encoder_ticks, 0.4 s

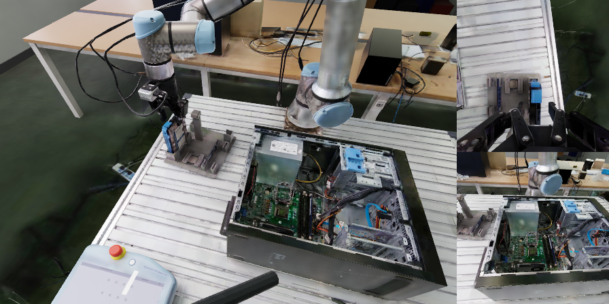R joints 18 -79 107 -118 -89 -244, 290 -461 156, 0 0 -100, -14 -99 0, 56. Camera 830 -130 674, -64 -16 -75, -24 97 0
2249,1145,3267,704,1033,-730,56

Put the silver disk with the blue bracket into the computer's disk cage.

2250,1148,3276,692,1033,-728,0
